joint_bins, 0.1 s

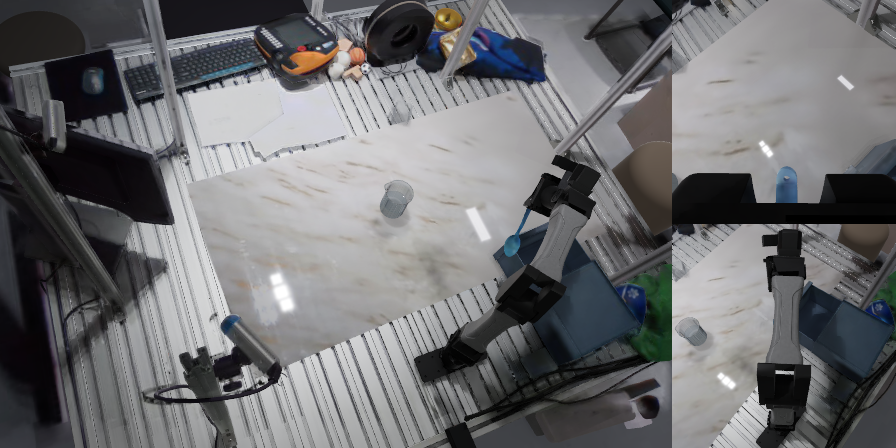R joints -52 99 100 -55 -17 -7, 285 -299 229, 57 -27 -77, -59 -79 -16, 12. Camera -87 587 1399, 36 -27 -89, -35 -93 14

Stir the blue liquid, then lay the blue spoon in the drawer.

119 144 145 117 135 125 0
